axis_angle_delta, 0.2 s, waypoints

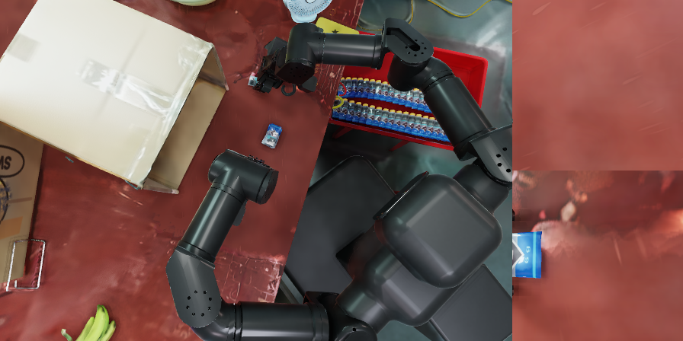R 584 -117 18, 33 19 -93, -51 86 0, 46. L 375 115 126, 6 -13 -99, 92 39 0, 45. Camera 298 182 1181, 7 -7 -100, -70 -71 0

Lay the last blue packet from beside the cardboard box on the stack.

right position: -0.1 0.0 -0.7; rotation: 0.35 0.92 -0.18 0.1; gripper: 4.6
left position: 0.0 0.0 0.0; gripper: 4.6
